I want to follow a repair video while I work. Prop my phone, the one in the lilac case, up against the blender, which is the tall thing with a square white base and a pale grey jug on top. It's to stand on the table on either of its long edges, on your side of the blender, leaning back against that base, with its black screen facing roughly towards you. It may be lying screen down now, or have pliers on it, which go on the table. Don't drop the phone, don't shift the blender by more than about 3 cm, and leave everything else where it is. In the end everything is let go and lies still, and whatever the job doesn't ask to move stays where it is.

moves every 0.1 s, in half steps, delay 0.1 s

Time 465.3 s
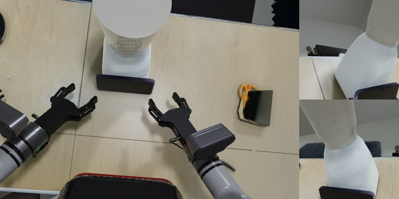C581 R526682272461551576592528529066e579615165 L476681275558548566581468451066e398609189

hold
hold
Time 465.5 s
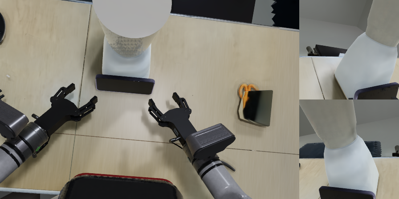C581 R526682272461551576592528529066e579615165 L476681275558548566581468451066e398609189

done
